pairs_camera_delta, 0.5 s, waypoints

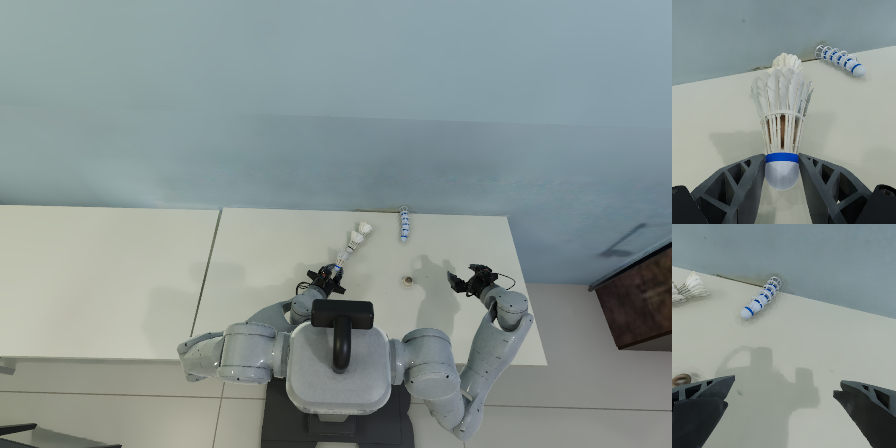R 431 164 1216, -26 -36 90, 95 -27 17, 79. L 4 164 1309, 44 -45 77, 87 43 -24, 22. Camera 1245, 2 -52 -85

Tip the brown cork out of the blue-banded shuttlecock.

L: position x=+6 y=+1 z=-1 rotation rx=+4.7 ry=+2.8 rz=+0.1 grip=-11
